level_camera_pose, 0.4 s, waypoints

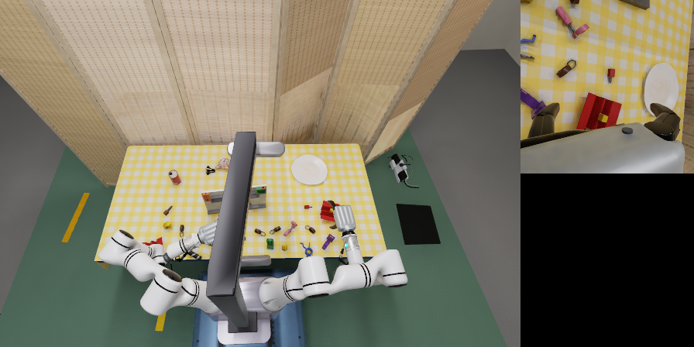R 328 1171 520, -33 82 47, -9 -52 85, 104, tips -4 40 132, -5 160 140, -14 89 85, -32 88 81, -51 93 79. L -126 1162 441, 50 77 38, 82 -57 7, 33, tips 13 68 134, 16 124 141, 20 86 84, 37 87 77, 56 94 73. Camera 1365, 1 85 53, 100 -1 0
R582793380467582547491448585104t500500500i500500500m500500500r500500500l500500500 L469790360550577538582443507033t500500500i500500500m500500500r500500500l500500500

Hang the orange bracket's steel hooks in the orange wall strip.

L456783365565567537560425528000
